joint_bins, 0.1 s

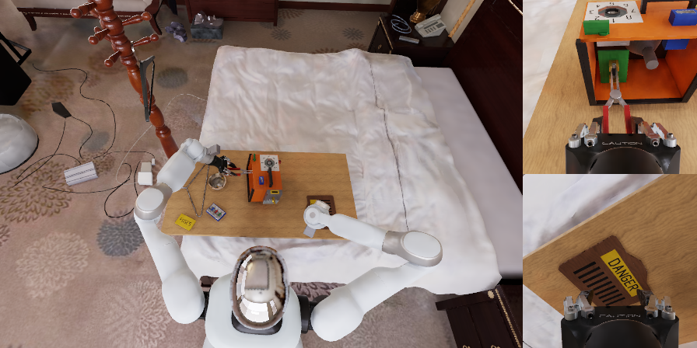R joints 55 36 -97 122 -25 -9 -70, 475 -259 207, 45 -22 -86, 44 90 0, 69. L joints -35 -54 82 -50 -56 3 63, 674 172 210, 16 -60 -78, -99 -14 -9, 42. Camera -92 1 1411, 54 3 -84, 8 -100 2

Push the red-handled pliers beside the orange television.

128 128 128 128 128 128 128 177 128 129 128 128 128 127 129 0
